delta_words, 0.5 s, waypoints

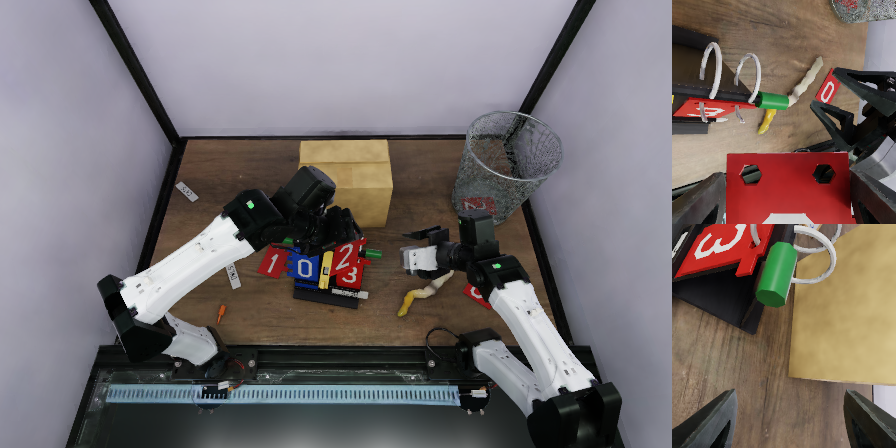R 163 772 399, -65 60 47, -8 -67 74, 58. L 12 670 368, 59 78 22, 79 -61 3, 64. Camera 959, -1 86 52, 100 1 0

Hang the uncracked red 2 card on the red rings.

R right 51 down 65 near 8 tipnear 11 ccw 2 tipright 24 close 1 L left 2 down 45 near 32 tipaway 13 cw 3 tipleft 26 close 41
